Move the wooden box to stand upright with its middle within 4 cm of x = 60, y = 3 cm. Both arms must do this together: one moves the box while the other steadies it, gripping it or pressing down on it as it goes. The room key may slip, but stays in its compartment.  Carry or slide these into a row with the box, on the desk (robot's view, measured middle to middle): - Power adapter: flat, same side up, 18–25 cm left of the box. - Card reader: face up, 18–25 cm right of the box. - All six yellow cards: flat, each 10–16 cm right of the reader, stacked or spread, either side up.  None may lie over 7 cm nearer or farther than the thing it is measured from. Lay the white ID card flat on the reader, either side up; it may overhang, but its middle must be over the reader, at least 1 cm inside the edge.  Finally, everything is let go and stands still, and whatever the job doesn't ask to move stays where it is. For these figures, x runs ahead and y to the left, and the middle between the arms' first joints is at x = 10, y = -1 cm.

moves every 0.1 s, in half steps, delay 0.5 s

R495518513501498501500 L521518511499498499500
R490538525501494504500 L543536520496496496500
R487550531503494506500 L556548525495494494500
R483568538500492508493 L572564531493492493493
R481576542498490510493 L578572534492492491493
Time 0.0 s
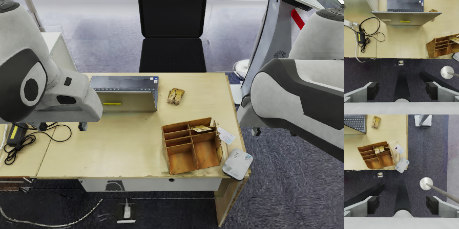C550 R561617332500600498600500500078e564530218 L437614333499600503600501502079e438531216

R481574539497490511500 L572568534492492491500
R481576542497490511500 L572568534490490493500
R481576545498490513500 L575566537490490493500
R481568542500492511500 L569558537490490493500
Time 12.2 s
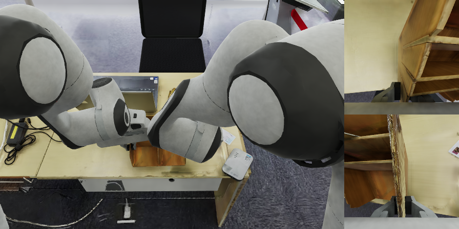C550 R512683362481598510598518505006e540543297 L464684363519597488598482506006e442542301

R489526497 L482510498
R489522500 L482506501
R487516501 L483502502
R489510502 L483498502
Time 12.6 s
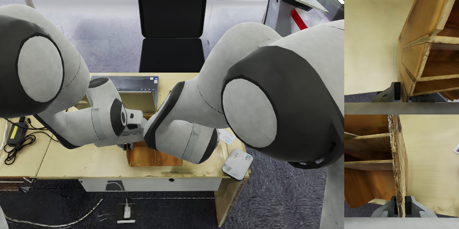C550 R509684362481598511598518504006e538543298 L462685363519597487598482504006e442542301

R489506502 L484494504
R491506502 L484494504
R493506501 L486494502
R493506501 L487494501
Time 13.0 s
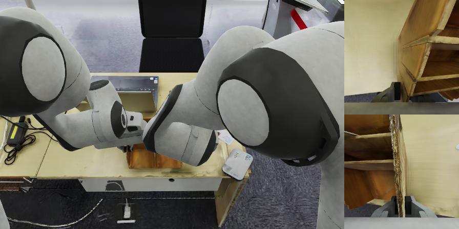C550 R509686361482598510598517504006e537545299 L462687362518597487598482505006e442543302

R493506501 L487494501
R496504501 L487494501
R496504501 L490494501
R497504500 L492494500
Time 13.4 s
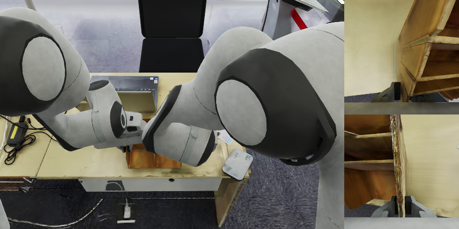C550 R509687361482598510598517504005e537545299 L461687363518597487598482504006e441543303

R500504500 L493496498
R500504500 L496496498
R501504499 L496496498
R501504499 L496496498
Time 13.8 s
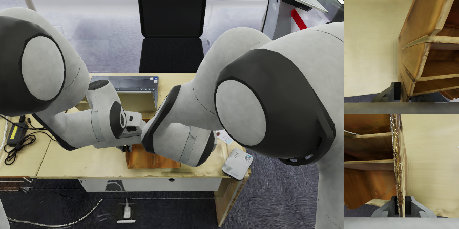C550 R508687361482598510598518504005e537545299 L460687363517598487598483503006e441543303

R503504500 L496496498
R503504500 L496496498
R503504500 L496496498
R503504500 L497496497
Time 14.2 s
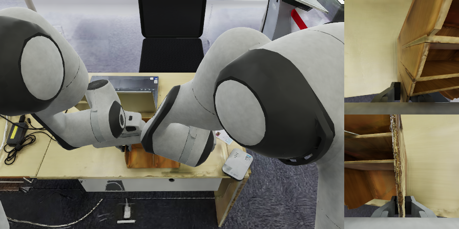C550 R508687361482598510598518504005e537546300 L460687363517598487599483503006e441543303

R503504500 L497496497
R504504499 L497496497
R506504500 L500496497
R506502500 L500496497
R506502500 L500496497
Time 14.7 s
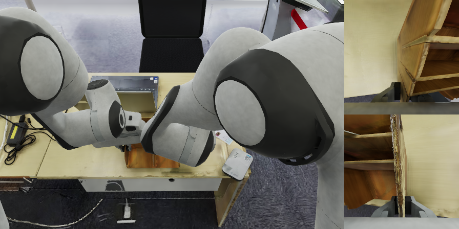C550 R507687361482598510598518503005e537546300 L460687363517598487599483502006e441543303

R506506500 L500500497
R504510502 L497504497
R504514502 L497508497
R503516500 L497512497
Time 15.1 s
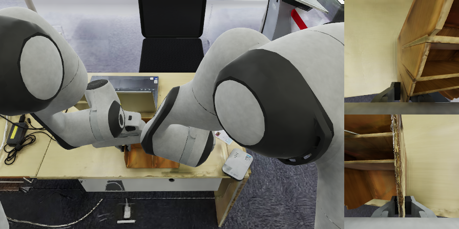C550 R507687361482598510598517503005e537546300 L459687363517598487599483503006e441543303

R503514500500502500538 L497512497500498500537
R504510502500502500538 L497512497500498500537
R501506501500502500526 L500512497500500500526
R497500503501500501505 L504512496500500500505
R496496504 L510512496
R494496505 L512512495
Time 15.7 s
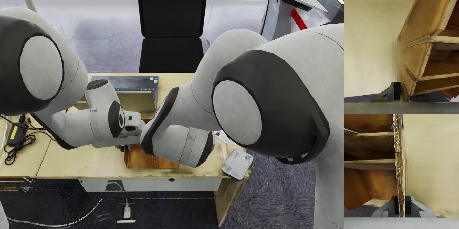C550 R507688361483598510598517503011e536546300 L459687363517598487599483503012e440543303

R493496504 L512512495
R494496503 L512512495
R494496503 L512512495
R500462500 L506478500
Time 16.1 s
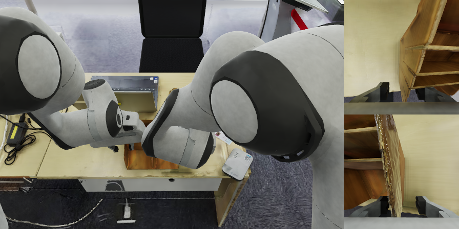C550 R508690361484598509599516503043e536547301 L458687363517598487599484504044e440543303

R504426496 L501444504
R514398492 L491414508
R519374480 L481390512
R541390465497490500500 L453404511
R564416455496480498500 L429428508
R558448454496482498500 L435460500
R568476456496476496500 L427488497
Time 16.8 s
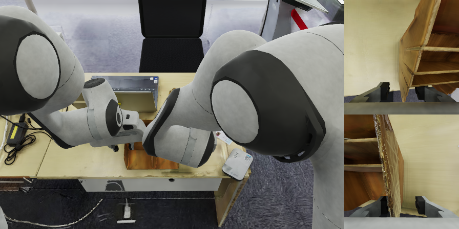C550 R509688363484598511599516503042e537546300 L458685364517598487599483503044e440542301

R574490462496472496500 L424502497
R578496466496470496500 L422506498
R585496471496468496500 L415506502
R588494471497466497500 L412508505
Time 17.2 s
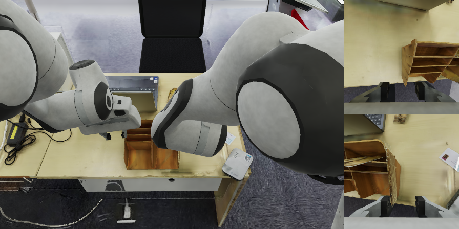C550 R515676362485598510599514507042e541538291 L451671367517598487599484504044e438536293

R582492471497468497500 L416508509
R581492469497466497500 L415510513
R581490469497466497500 L414512516
R576490471497468497500 L419514518
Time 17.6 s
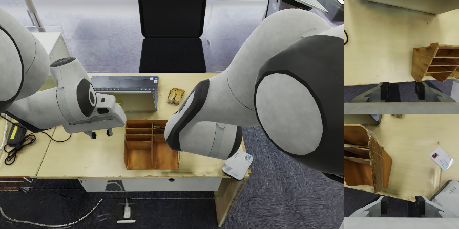C550 R527677359488599508598510518042e545536290 L439670367517598488599484505044e435536292

R579490471497468497500 L416516518
R582490471497466497500 L413518518
R578492472497468497500 L416518518
R580492472497468497500 L414518519
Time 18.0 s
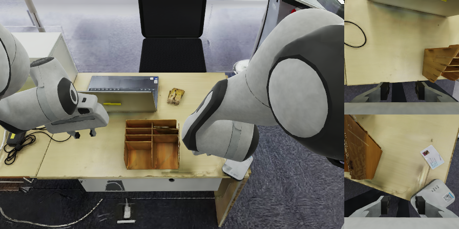C550 R540679357491599505594507532042e549536292 L425670367516598488599484505044e431536292

R580494472499466496500 L413516520
R576496473500468497500 L417516519
R577500475500468497500 L414518522
R577504478499466496500 L413520523
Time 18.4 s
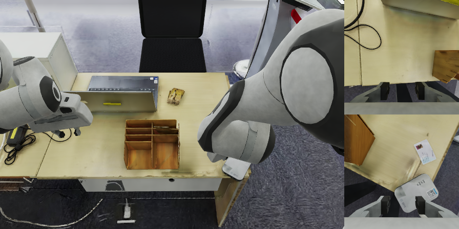C550 R553681355494600502589504546042e554536293 L411671368516598488599484505044e427538294

R572508480500468494500 L421520524
R556520484500468494500 L418522526
R543534488500468497500 L417524531500502500500
R529540490499472499500 L427524530
